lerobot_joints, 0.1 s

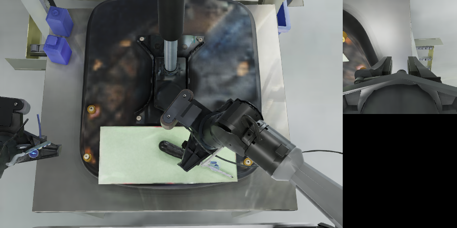R joints 47 86 -72 3 66 -6, 223 -53 133, 16 21 -97, -78 63 1, 37. L joints 0 60 -47 -2 60 9, 227 289 125, 39 -3 -92, 13 99 2, 23. Camera 27 3 919, 30 0 -95, -2 -100 0
{"right_j1.pos": 47.1, "right_j2.pos": 85.6, "right_j3.pos": -72.5, "right_j4.pos": 2.7, "right_j5.pos": 66.3, "right_j6.pos": -6.4, "right_grip.pos": 43, "left_j1.pos": 0.3, "left_j2.pos": 59.5, "left_j3.pos": -47.5, "left_j4.pos": -1.9, "left_j5.pos": 60.2, "left_j6.pos": 8.8, "left_grip.pos": 27}

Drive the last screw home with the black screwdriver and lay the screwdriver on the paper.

{"right_j1.pos": 51.5, "right_j2.pos": 88.9, "right_j3.pos": -76.2, "right_j4.pos": 2.8, "right_j5.pos": 67.7, "right_j6.pos": -9.5, "right_grip.pos": 44, "left_j1.pos": 3.5, "left_j2.pos": 59.1, "left_j3.pos": -47.0, "left_j4.pos": -0.3, "left_j5.pos": 56.0, "left_j6.pos": 4.8, "left_grip.pos": 28}
